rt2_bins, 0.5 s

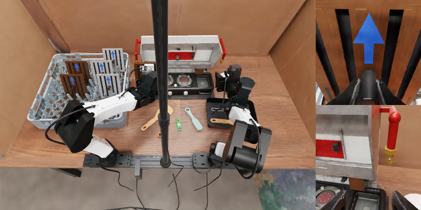R 373 -291 242, 97 18 -15, 18 -98 -1, 42. L 357 73 221, 89 8 -45, 8 -100 -3, 16. Camera -196 12 880, 52 1 -86, 1 -100 -1

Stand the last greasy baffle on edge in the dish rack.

0 128 128 128 128 128 128 133 119 171 125 126 129 129 255
